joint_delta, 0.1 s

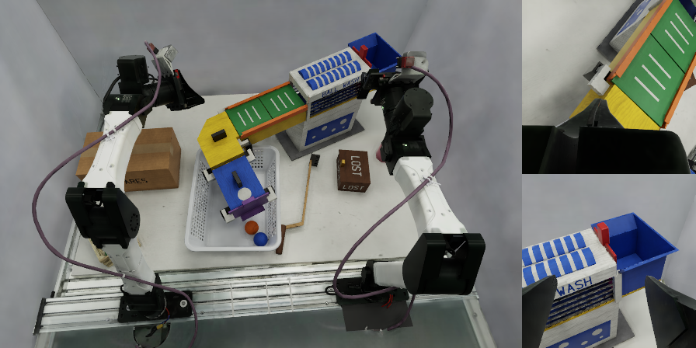R joints -4 77 65 20 -2 0, 455 -335 380, 99 -5 14, -5 -100 0, 82. L joints -5 109 110 -31 41 -13, 494 146 295, 60 -70 -39, -50 -70 51, 0. Camera -141 10 932, 51 -3 -86, -7 -100 -1

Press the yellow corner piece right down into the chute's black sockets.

R500500500500500500501 L467553552536463484501
